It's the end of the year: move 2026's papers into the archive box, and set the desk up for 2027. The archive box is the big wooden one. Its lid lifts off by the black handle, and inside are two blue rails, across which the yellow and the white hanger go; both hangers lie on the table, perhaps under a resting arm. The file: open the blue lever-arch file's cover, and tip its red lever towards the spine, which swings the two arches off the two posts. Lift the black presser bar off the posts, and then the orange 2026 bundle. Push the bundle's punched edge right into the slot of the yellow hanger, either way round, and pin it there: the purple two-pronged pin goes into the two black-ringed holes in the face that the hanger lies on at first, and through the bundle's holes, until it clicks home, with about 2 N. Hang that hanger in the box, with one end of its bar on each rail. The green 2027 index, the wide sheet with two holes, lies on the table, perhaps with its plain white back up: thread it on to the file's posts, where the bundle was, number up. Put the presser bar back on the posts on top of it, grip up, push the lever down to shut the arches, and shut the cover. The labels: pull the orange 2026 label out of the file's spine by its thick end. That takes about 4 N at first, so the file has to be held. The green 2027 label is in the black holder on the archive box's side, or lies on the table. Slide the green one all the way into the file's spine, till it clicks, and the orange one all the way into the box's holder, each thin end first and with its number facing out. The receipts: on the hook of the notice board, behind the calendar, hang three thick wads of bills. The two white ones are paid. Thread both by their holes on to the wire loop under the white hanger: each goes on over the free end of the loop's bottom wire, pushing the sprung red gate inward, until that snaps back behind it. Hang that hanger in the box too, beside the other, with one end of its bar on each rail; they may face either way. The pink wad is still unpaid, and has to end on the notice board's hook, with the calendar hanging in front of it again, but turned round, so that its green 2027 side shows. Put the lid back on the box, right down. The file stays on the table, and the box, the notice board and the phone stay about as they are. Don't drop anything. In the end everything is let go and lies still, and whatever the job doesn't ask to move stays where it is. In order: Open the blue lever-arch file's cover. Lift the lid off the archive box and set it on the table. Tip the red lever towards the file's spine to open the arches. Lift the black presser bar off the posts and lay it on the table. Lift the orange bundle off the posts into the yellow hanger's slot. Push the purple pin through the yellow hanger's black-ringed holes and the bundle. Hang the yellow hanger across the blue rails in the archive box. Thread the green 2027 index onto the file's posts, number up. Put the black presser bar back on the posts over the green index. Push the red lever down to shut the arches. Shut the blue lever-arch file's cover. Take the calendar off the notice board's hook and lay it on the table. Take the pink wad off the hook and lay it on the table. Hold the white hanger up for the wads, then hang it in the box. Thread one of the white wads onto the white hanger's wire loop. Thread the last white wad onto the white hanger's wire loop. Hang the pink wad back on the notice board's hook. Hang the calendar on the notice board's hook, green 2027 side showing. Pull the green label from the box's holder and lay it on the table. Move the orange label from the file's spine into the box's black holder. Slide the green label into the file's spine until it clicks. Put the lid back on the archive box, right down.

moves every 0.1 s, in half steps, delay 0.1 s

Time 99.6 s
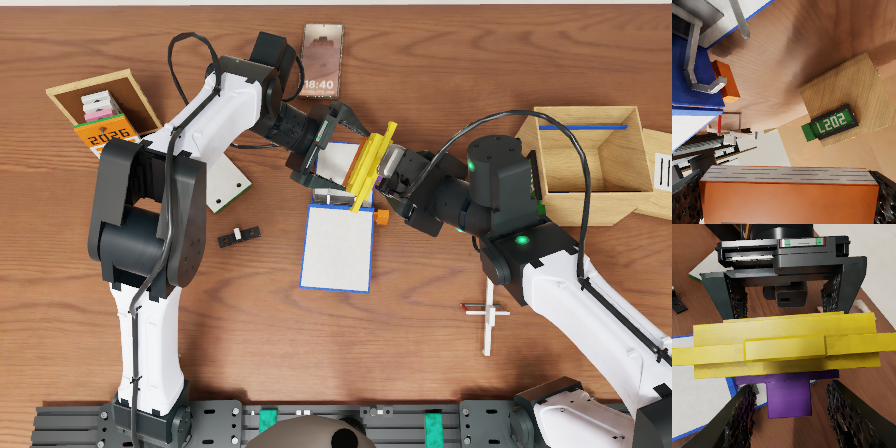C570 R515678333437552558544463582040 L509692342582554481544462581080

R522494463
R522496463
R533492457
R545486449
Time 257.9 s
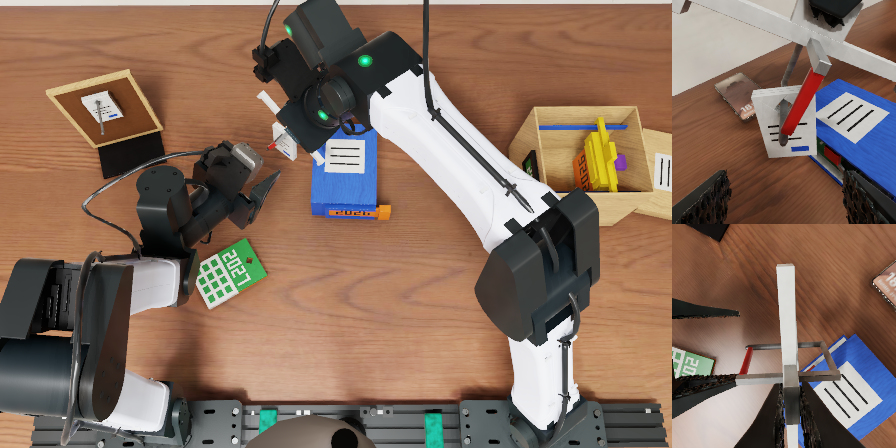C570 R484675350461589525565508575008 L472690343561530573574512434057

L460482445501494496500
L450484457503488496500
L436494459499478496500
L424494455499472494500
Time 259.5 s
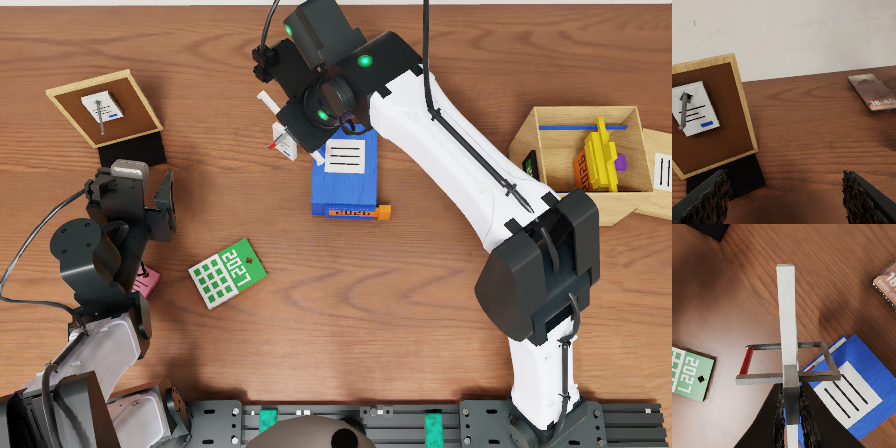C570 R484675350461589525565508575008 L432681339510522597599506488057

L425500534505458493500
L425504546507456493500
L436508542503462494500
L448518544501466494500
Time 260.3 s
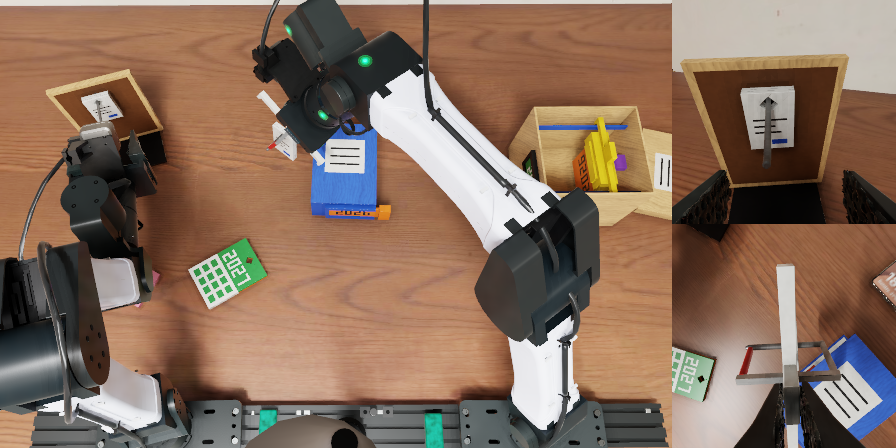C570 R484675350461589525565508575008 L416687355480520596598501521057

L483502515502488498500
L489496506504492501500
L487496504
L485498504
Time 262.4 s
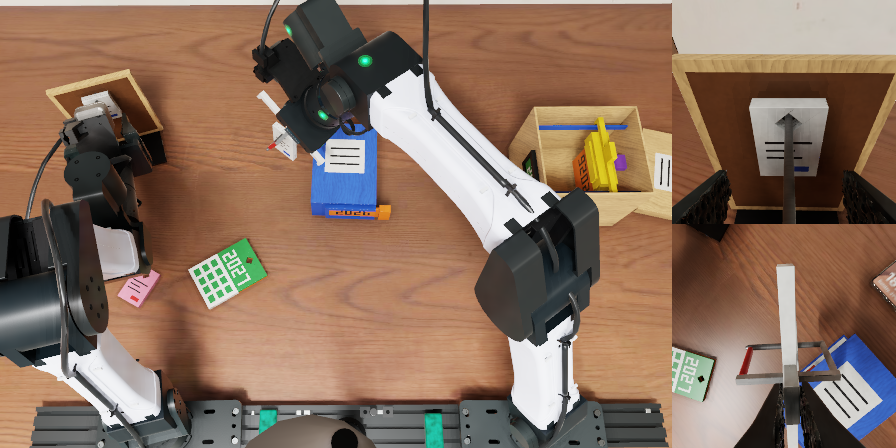C570 R484675350461589525565508575008 L411690363473521594596500527057

L497502520502500498500
L498506524502502498500
L500510522
L502504514500504498500
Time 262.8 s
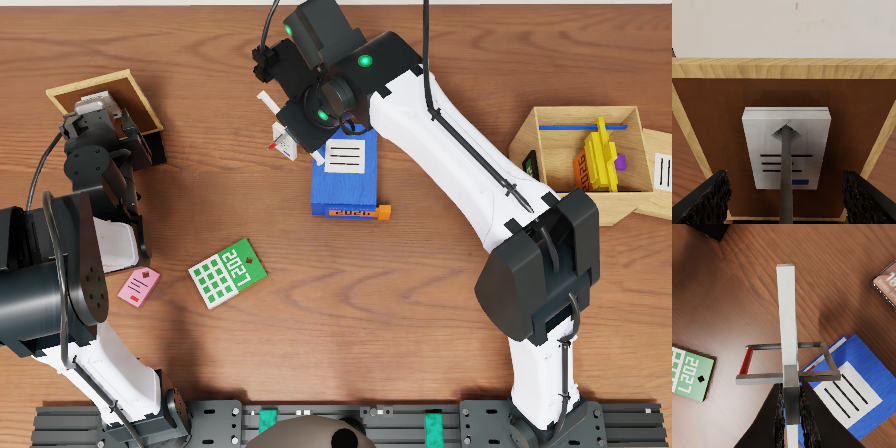C570 R484675350461589525565508575008 L410690366474521594596500527057

L500500512
L500496512
L500502514
L500504514
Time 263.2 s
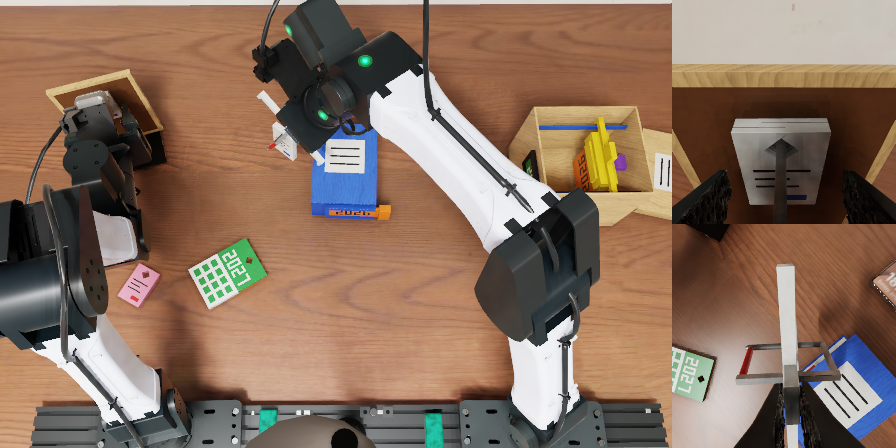C570 R484675350461589525565508575008 L410690368475520595597499525057

L497504508500498500500
L494502501
L494502499
L496500499
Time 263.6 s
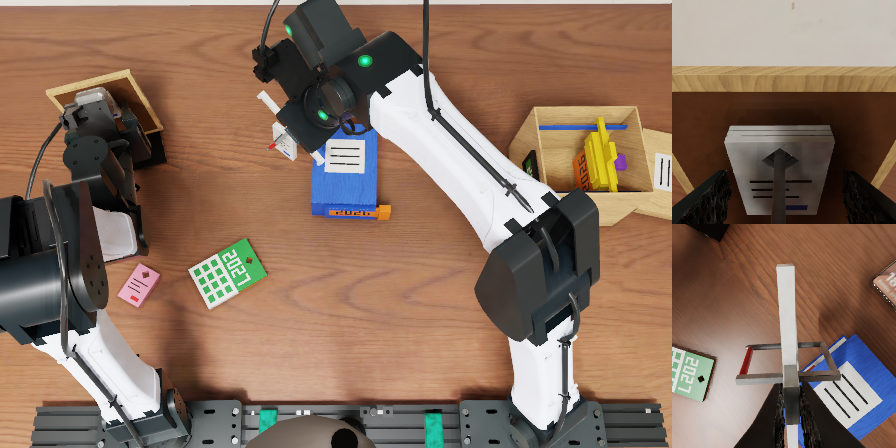C570 R484675350461589525565508575008 L410691369475521595597499525057

hold
hold
hold
L498500500500498500460
L498500500500498500460
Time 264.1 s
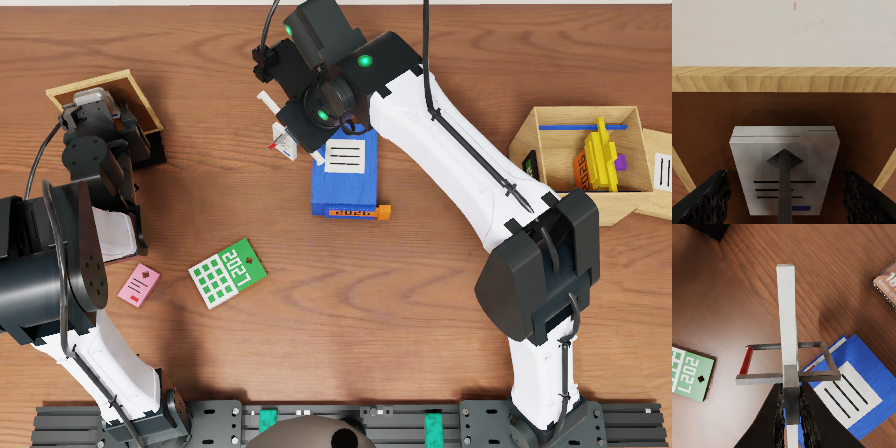C570 R484675350461589525565508575008 L409691369475521595597499526048

L498500500500498500462
L500500500500498500462
L500500500500498500462
hold
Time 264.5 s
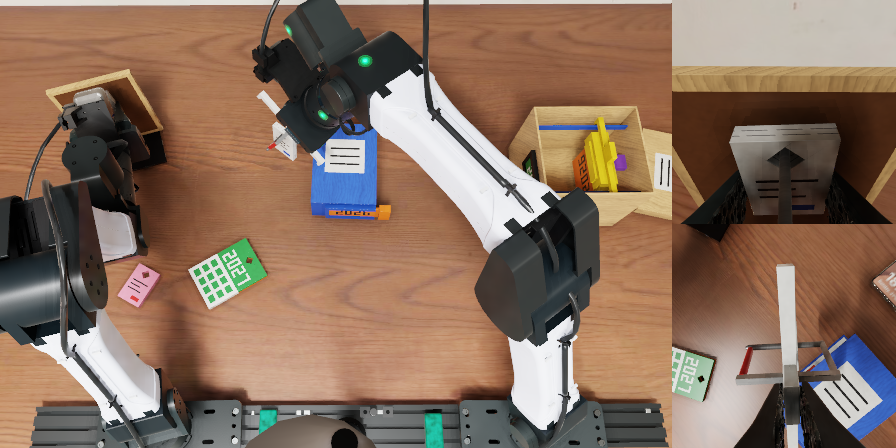C570 R484675350461589525565508575008 L409691369475521595597499526039

hold
L505498497
L507494493502498502490
L508494491
L506494491
L506496491
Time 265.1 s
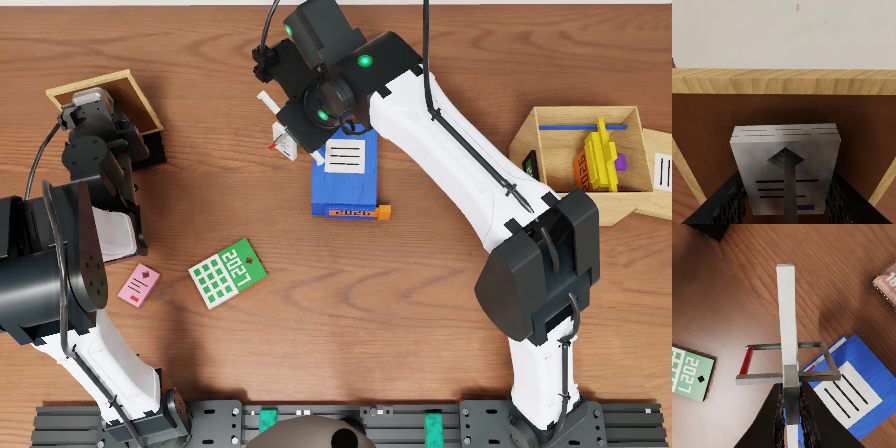C570 R484675350461589525565508575008 L409690369474520594596500527039

L506496491
L506496491
L506496491
L508498491
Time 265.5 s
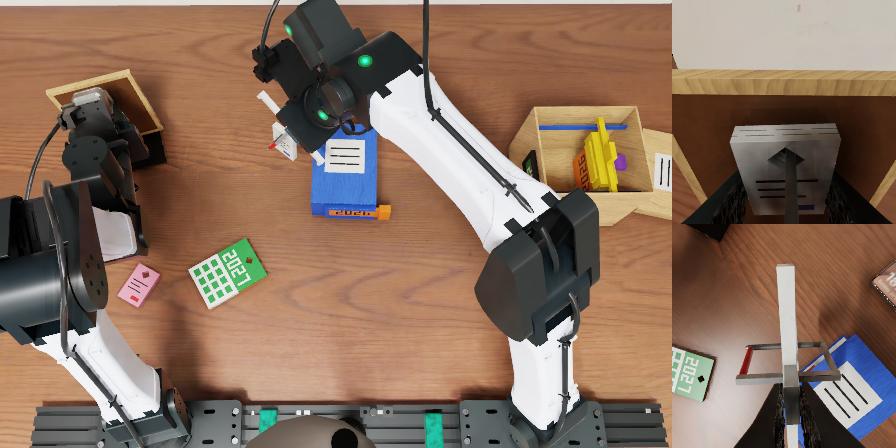C570 R484675350461589525565508575008 L409690369473520594596500527039

L505498493
L505496495
L502494498
L502496498
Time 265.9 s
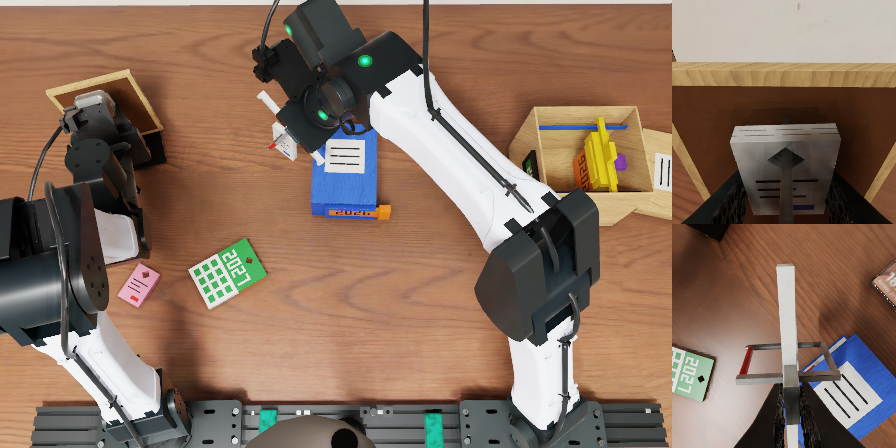C570 R484675350461589525565508575008 L409691368473520594596500528039

L502496500
hold
hold
hold
hold
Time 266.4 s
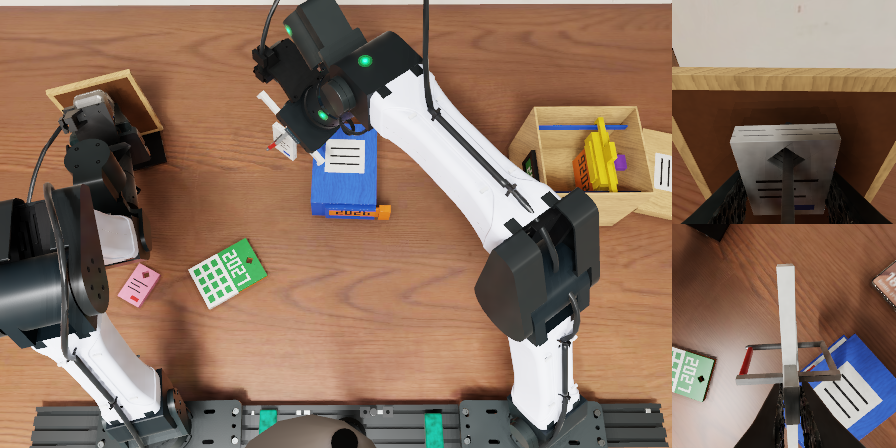C570 R484675350461589525565508575008 L409690368473520594596500528039

hold
L508500489
L514498476502502500490
L516498466
L512500463
L510502463
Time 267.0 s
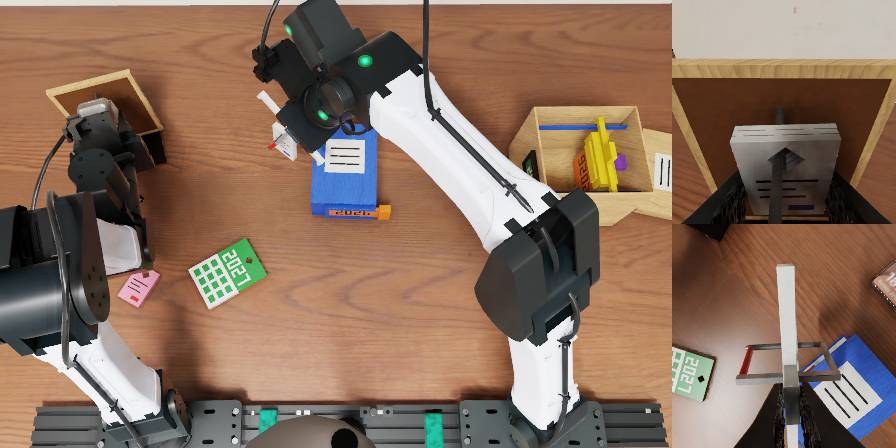C570 R484675350461589525565508575008 L412690364474519595596500527039

L508502463
L508500463500500498490
L508500463
L510498463
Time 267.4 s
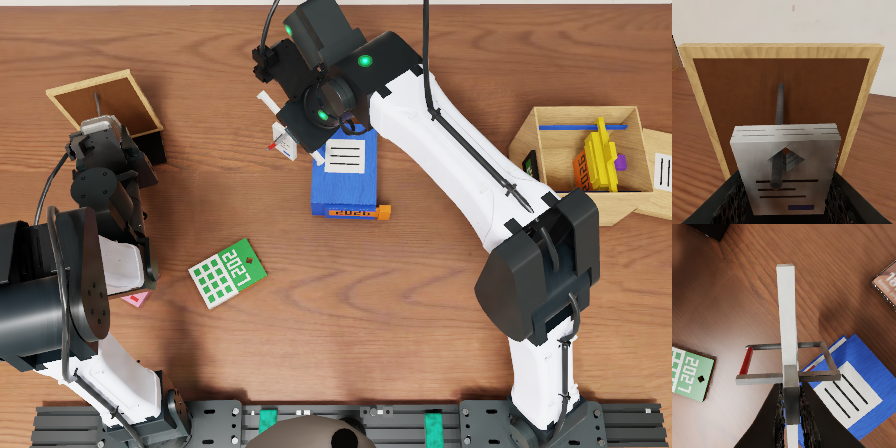C570 R484675350461589525565508575008 L414690357474519595596500526039

L510498461
L511500455
L512502451
L513504447
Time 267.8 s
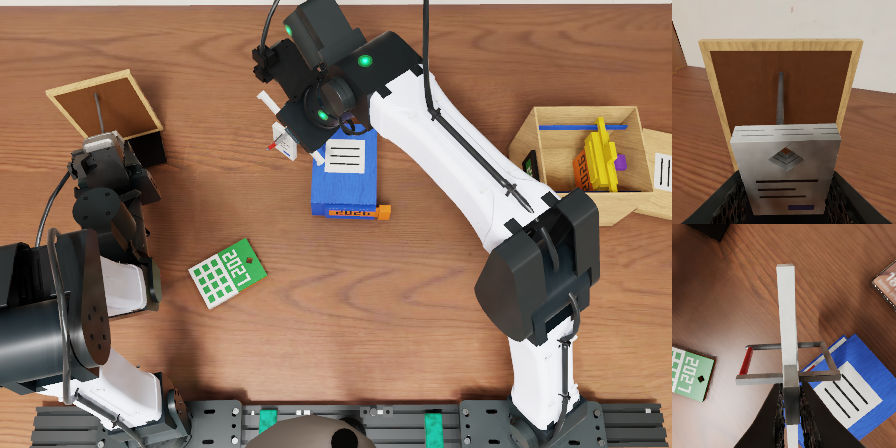C570 R484675350461589525565508575008 L416689350475519595597500526039

L513504445
L534504465498514502490
L555504485497530506490
L574508496495544507490
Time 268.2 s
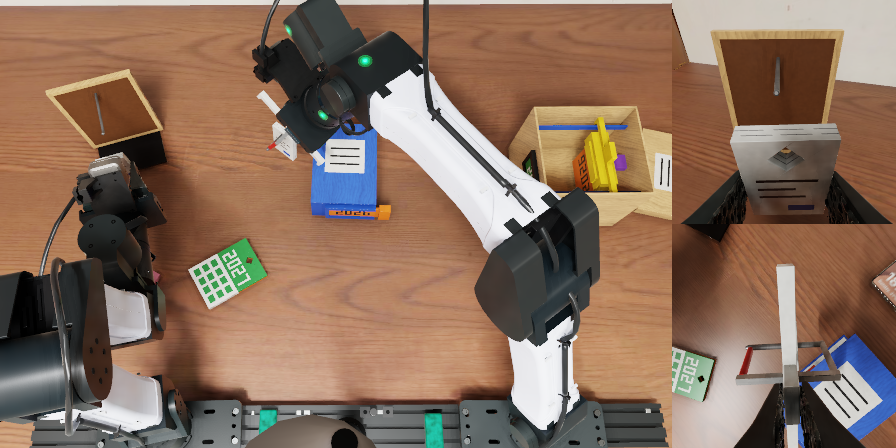C570 R484675350461589525565508575008 L419689342477519595597500523039

L588512496492554509490
L596510498494558509490
L600508498496560512490
L601500501498562512490
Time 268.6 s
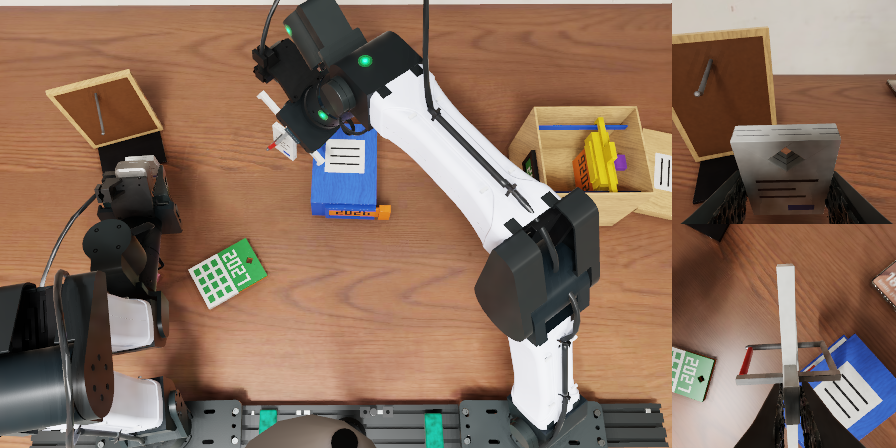C570 R484675350461589525565508575008 L431689342499520598600504500039

L601494504500562512490
L600488506502562512490
L600484508504562511490
L599482504506562511490
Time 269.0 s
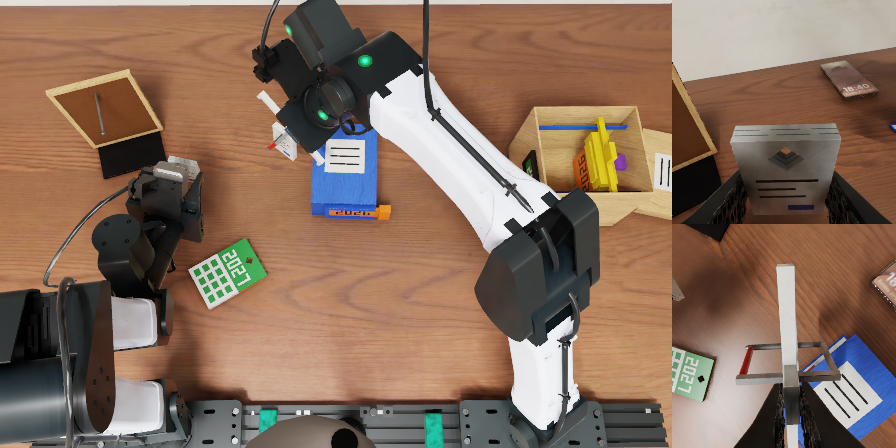C570 R484675350461589525565508575008 L446690341526524594595508471039

L597484502506562511490
L571484502507546507490
L562486502507542507490
L559496502503538507490
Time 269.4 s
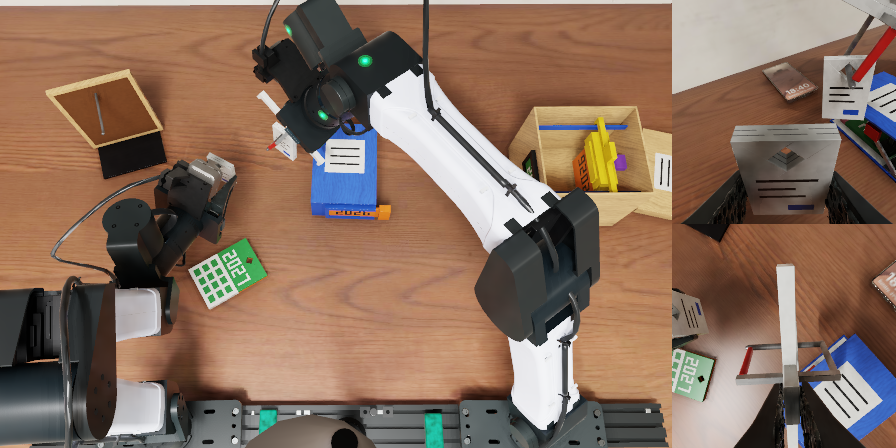C570 R484675350461589525565508575008 L459690340548526584585512448039

L558498504501538504490
L546500504501530504490
L529504509499520504490
L518508513499512504490
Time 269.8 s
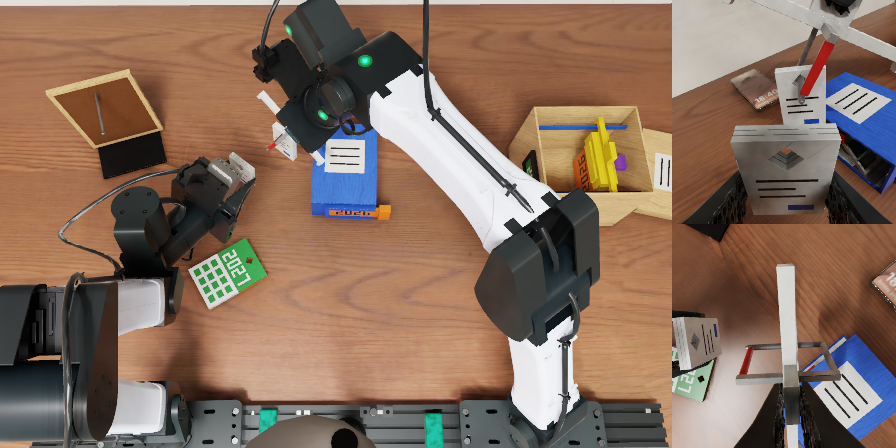C570 R484675350461589525565508575008 L466690340559527576576514436039

L514502516500506502490
L511500518500504498490
L513500520
L512504524
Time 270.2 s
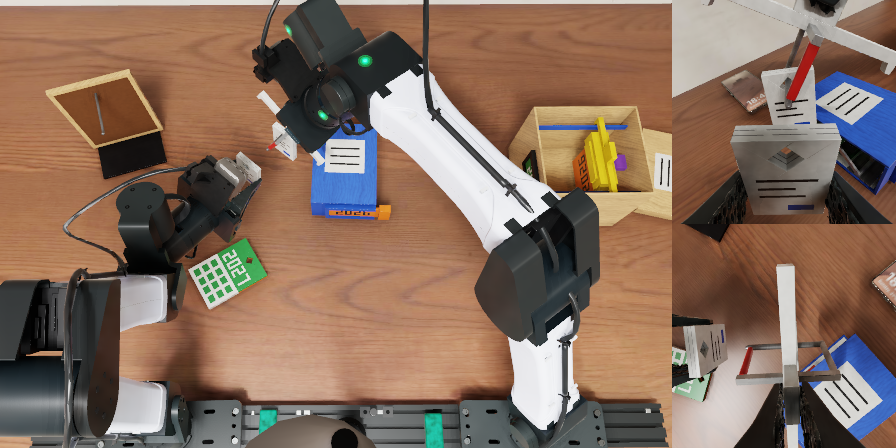C570 R484675350461589525565508575008 L468690340562528574573514434039

L514506527
L508504524
L507506519496498499490
L509508518
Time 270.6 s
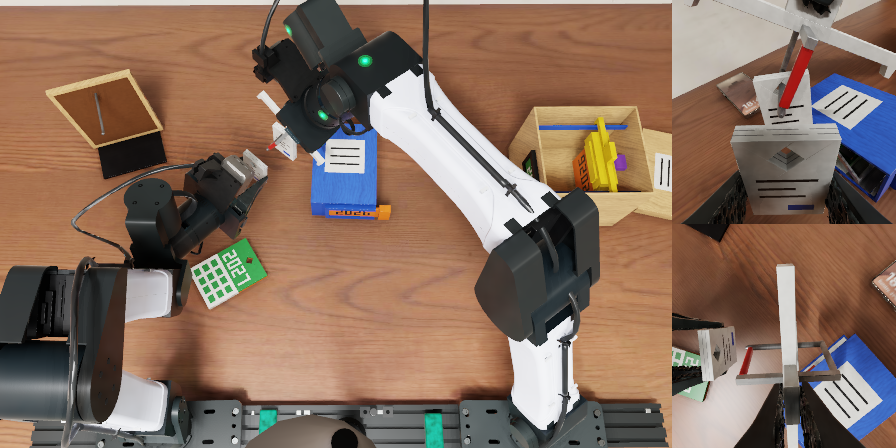C570 R484675350461589525565508575008 L470691341563527573572515433039

L507508517
L501508516
L499504518
L499502518
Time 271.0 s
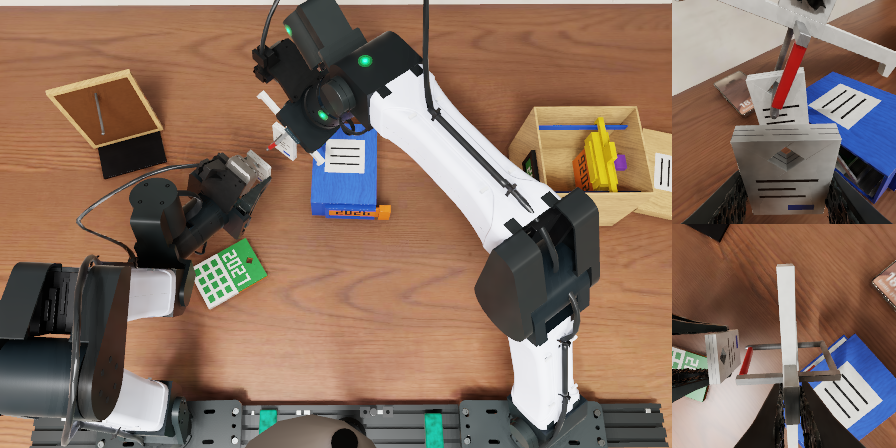C570 R484675350461589525565508575008 L471691341562528573572515432039

L499502518
L499502516
L500502512
L499500506
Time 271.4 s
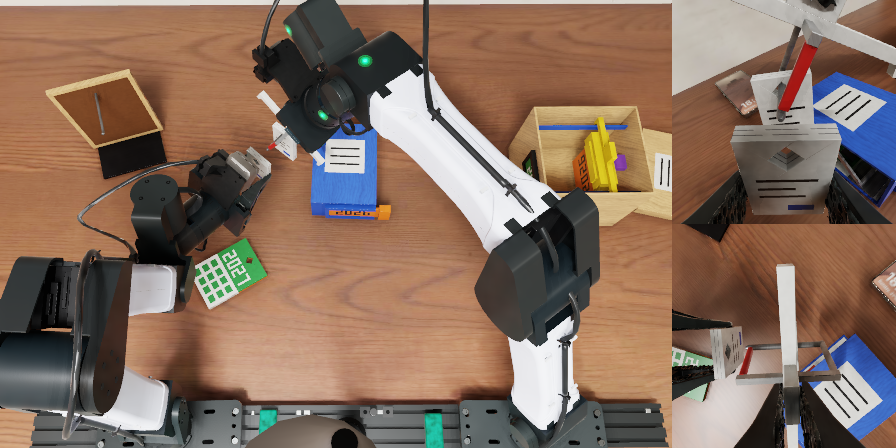C570 R484675350461589525565508575008 L471692343562528573573514433039

L499500504
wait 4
L503500505
L506500511502502502490
L508500513
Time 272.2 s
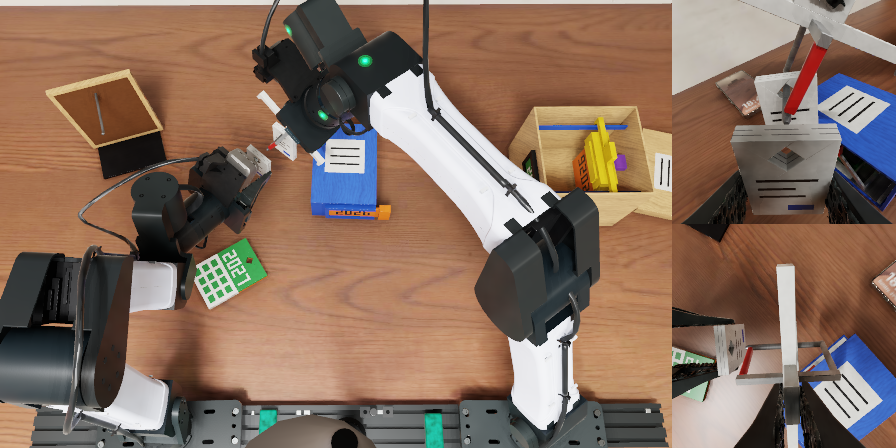C570 R484675350461589525565508575008 L471692344562528573573513433039

L507500509
L506502503
L504504499
L502504498
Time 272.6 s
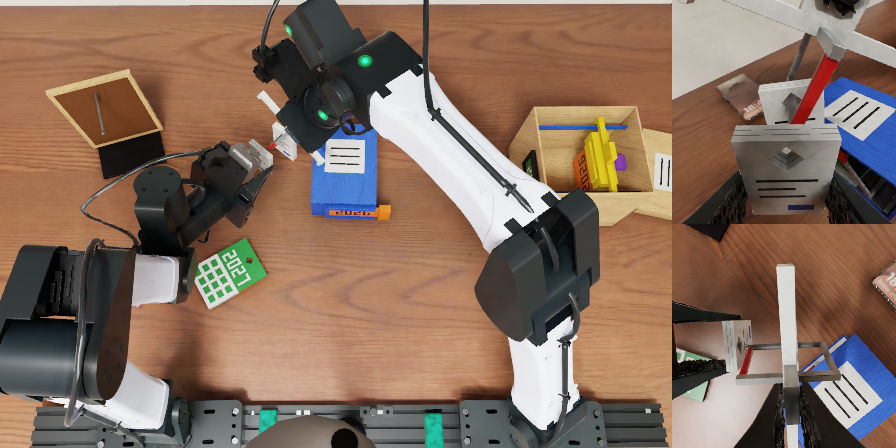C570 R484675350461589525565508575008 L472692345562528573573514433039

L502504498
hold
hold
hold
L502502498501502504490
L502502498
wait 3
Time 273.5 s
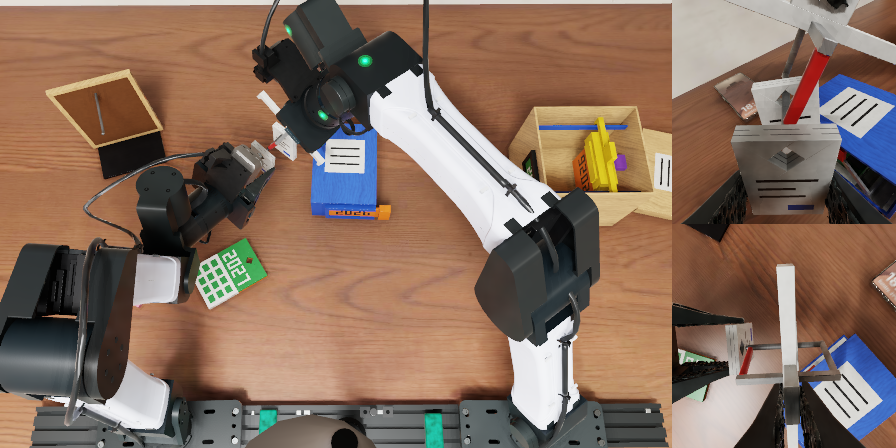C570 R484675350461589525565508575008 L472692345562529573572515432039

hold
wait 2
L504498501
L506496501
L506496503
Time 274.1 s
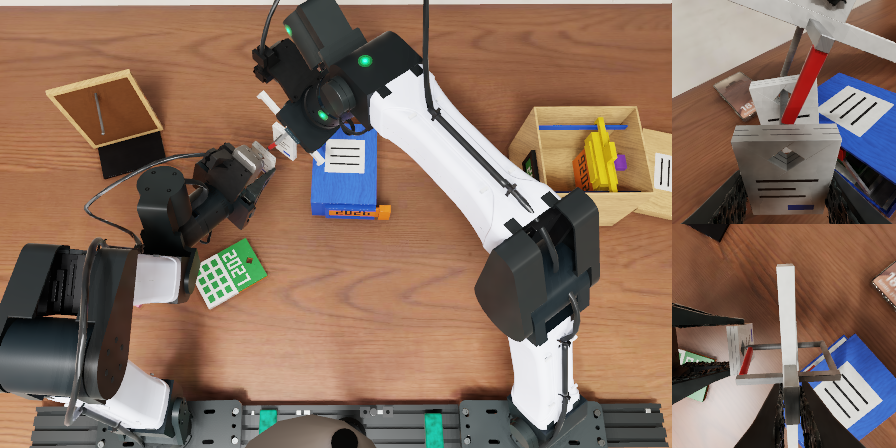C570 R484675350461589525565508575008 L473692345562529572572516432039

L505498507
L503498509
L503500509
L501504504
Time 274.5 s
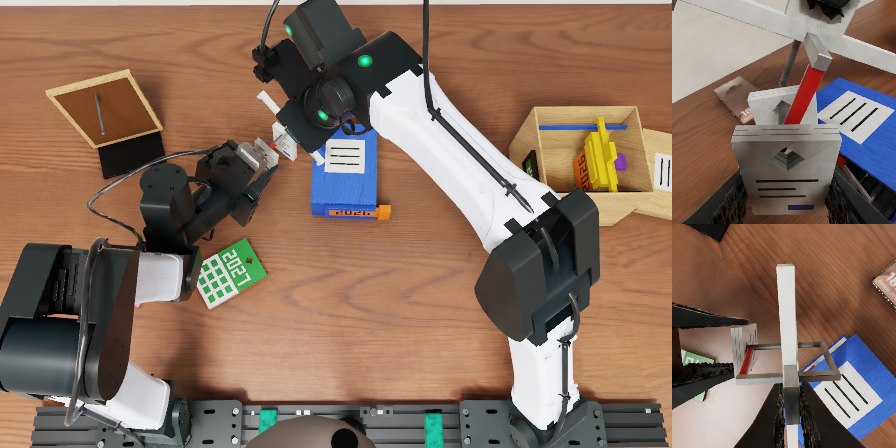C570 R484675350461589525565508575008 L474691346562528573572517432039

L502506502
L502506500
L502506500
L500506500
L500506500
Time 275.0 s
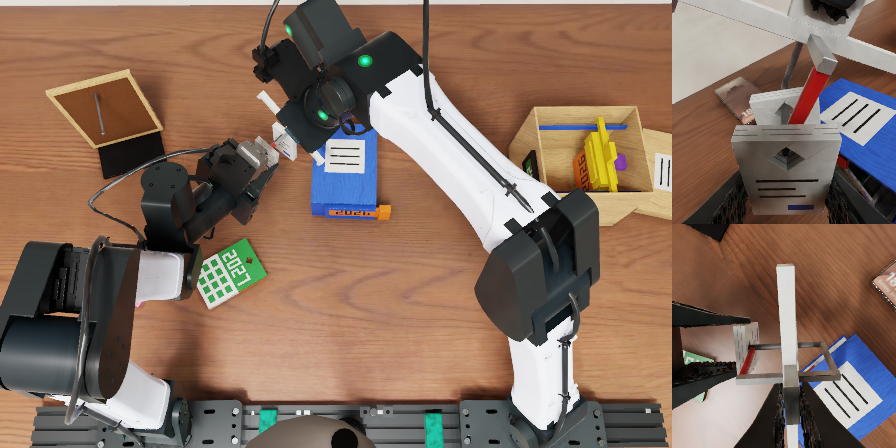C570 R484675350461589525565508575008 L474691347562529573572517432039

hold
hold
hold
hold
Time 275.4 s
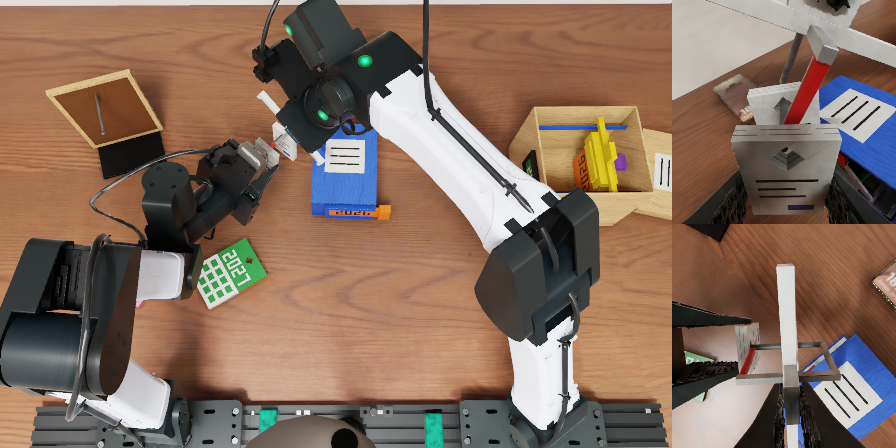C570 R484675350461589525565508575008 L474692347562529573572516432039

L503498505
L509500508
L512500512
L511500510
L508498511
L508498513
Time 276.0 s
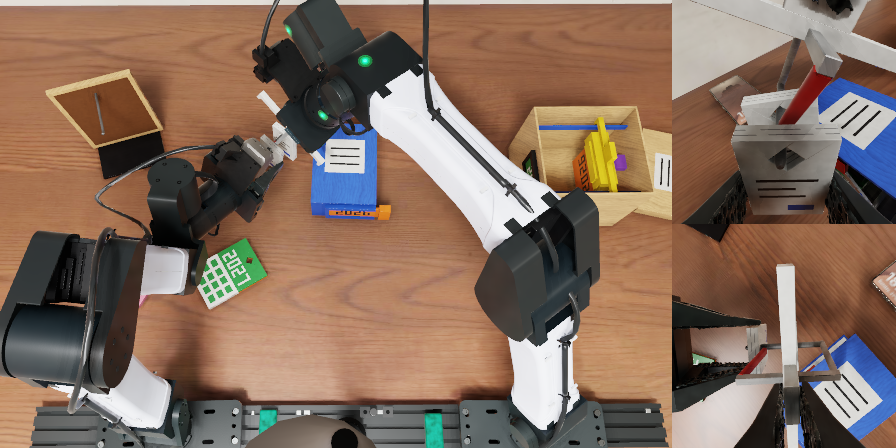C570 R484675350461589525565508575008 L476692348563529572571516432039

L510498516
L508500511
L506500511
L508500513
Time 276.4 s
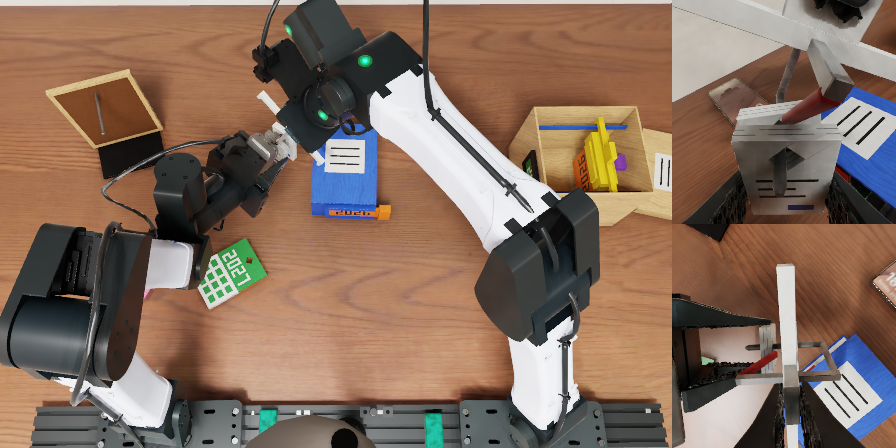C570 R484675350461589525565508575008 L477693350563529572571516431039

L510498516
L508498511
L506500511
L506500513
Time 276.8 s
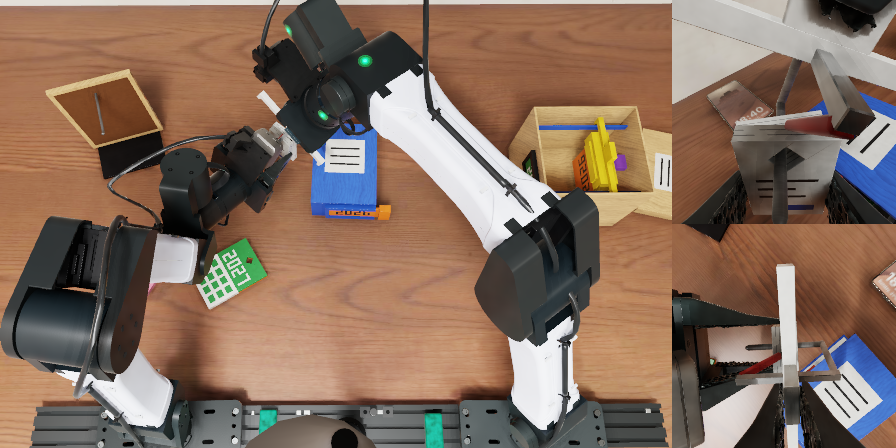C570 R484675350461589525565508575008 L479693352563529572571516432039

L510502516
L506500513
L503502507
hold
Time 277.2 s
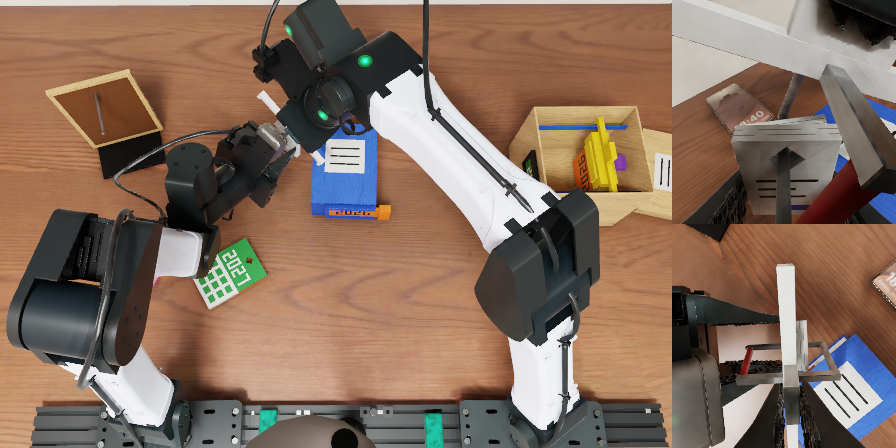C570 R484675350461589525565508575008 L480692354563529572571516432039

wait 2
L500502502500500500520
L500502500500500500520
L500500500500500500517
hold
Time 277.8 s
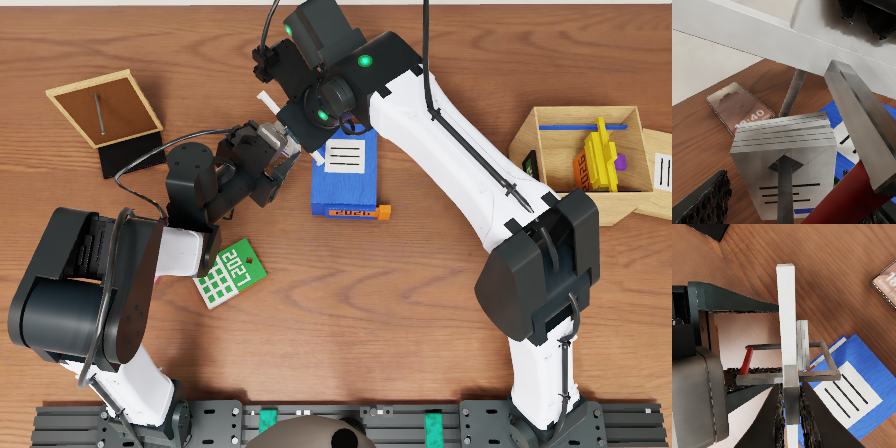C570 R484675350461589525565508575008 L480693354563529572571516432057

hold
hold
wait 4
R531494499500504500493 L489498482500502502500
R559488498498508500493 L477498466
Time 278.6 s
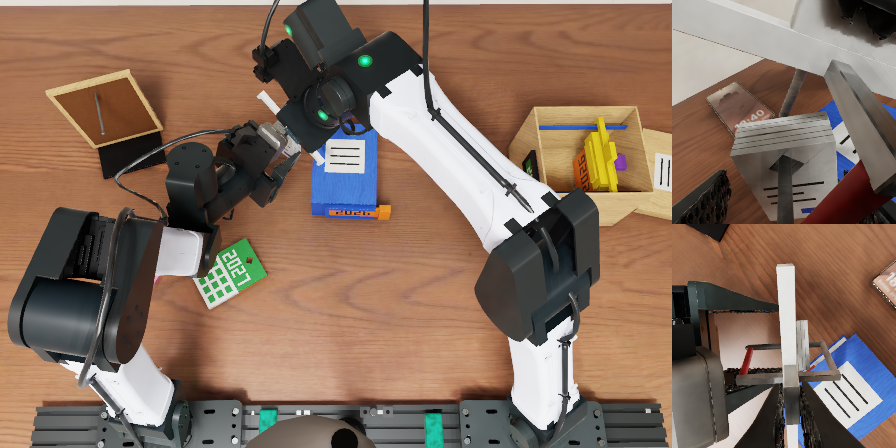C570 R484675350461589524565508575008 L480693354563529572571516432058

R558484495498508500493 L476498462500504502500
R571458502504510501493 L470494450
R576444496506508501493 L462492447
R584444492506508501493 L459490439
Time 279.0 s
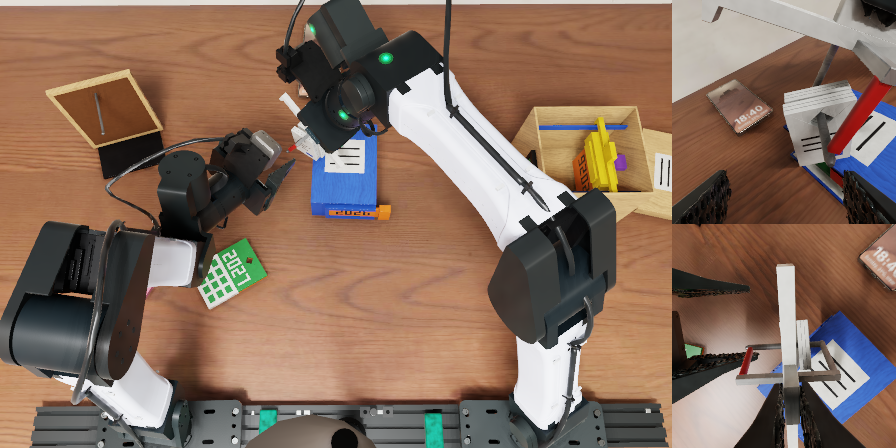C570 R493676350464590523569509572008 L478692350563529572571515432058

R590448495506510499493 L459490455495502507500
R592454495505512495493 L460494469490498513500
R592460495505514493493 L460488483491496515500
R569468497505510495493 L471482493500498512500
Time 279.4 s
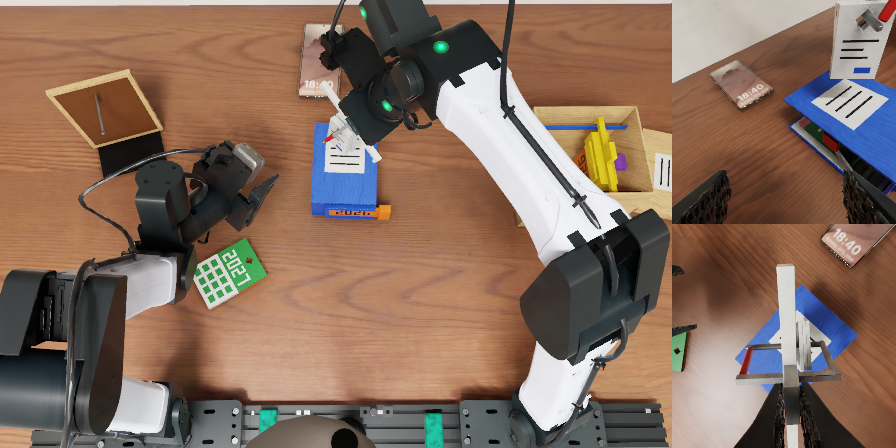C570 R506670350467591526574508567008 L472692343560537570572512432058

R574470496505512493493 L468482495498496514500
R582470495505514493493 L463488490493496515500
R598466496504518490493 L456490485491494517500
R576468496505514493493 L466484496500496514500
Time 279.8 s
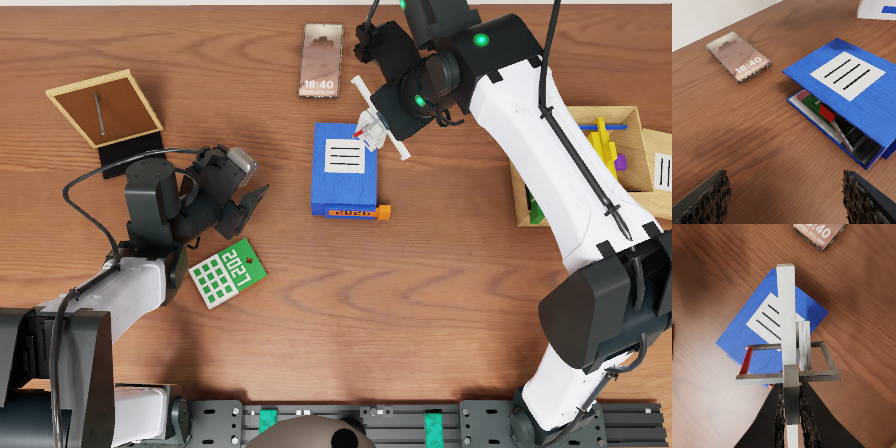C570 R517667350470591528579507561008 L468694339557548567573509432058

R569460501509514493493 L466486496498496514500
R572452504511516494493 L463492490491496517500
R583444502511520492493 L456494485487494518500
R572444506513518494493 L464486494497496516500
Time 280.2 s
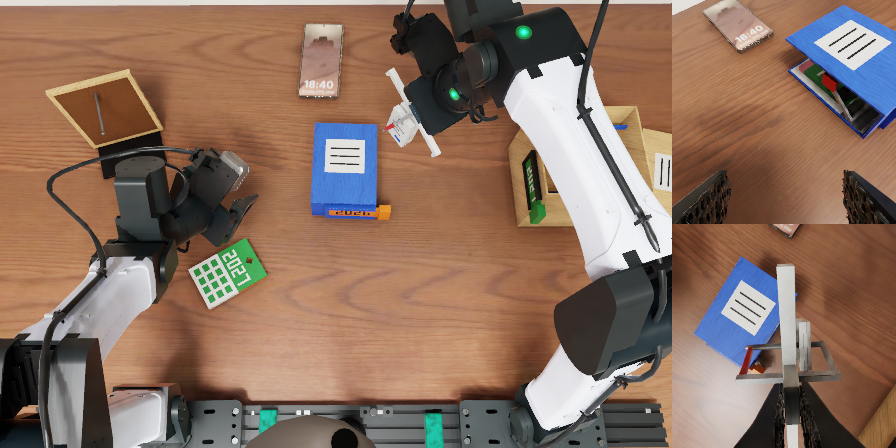C570 R528664350475592530584506554008 L463696336552559562574506433058

R574444506511520494493 L462486496495496515500
R580446505509524493493 L458492487489496516500
R595446503507530493493 L452494484487494520500
R570452504509522493493 L464488496497498516500
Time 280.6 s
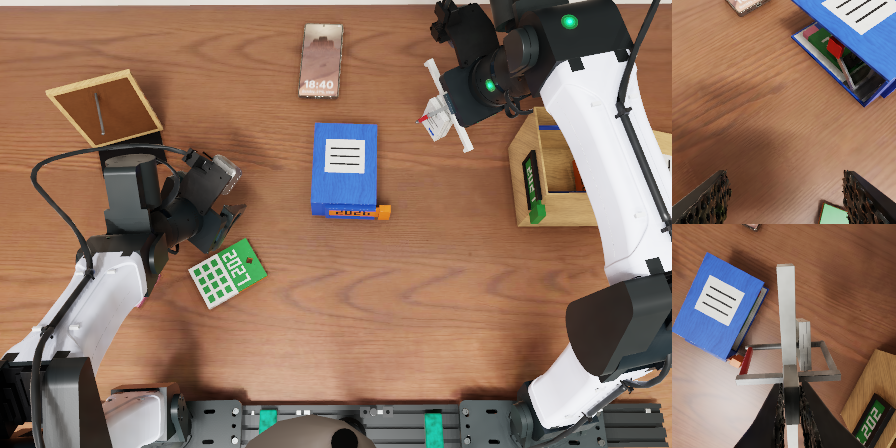C570 R539661350480593531589504545008 L458697332546569556575503434058

R570460505507524493493 L464492494495498515500
R578468505503526492493 L460502485485496516500
R592472505501530492493 L455508480481494517500
R602474507500532490493 L452504484483494519500
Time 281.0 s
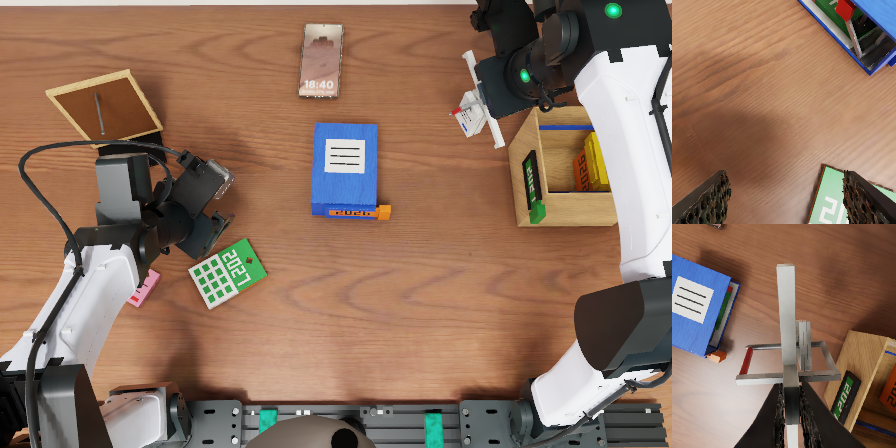C570 R550657350486594533594502535008 L454698328540578548576501435058

R601478504500532490493 L450508482481496519500
R600482506498532489493 L449510479476496520500
R572490506497524491493 L460506487485498516500
R573496502497524491493 L461504490487498516500
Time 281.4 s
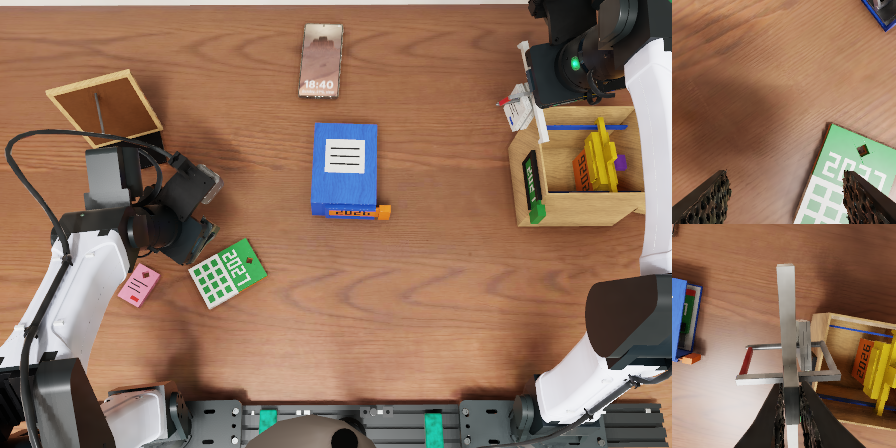C570 R565654350494594533598499520008 L448700324531587538578499438058

R582500497497526491493 L459506481483496515500
R596498496495530491493 L451510476477494516500
R575498498497524491493 L462508486486496514500
R560520490497520491493 L458508485483494515500
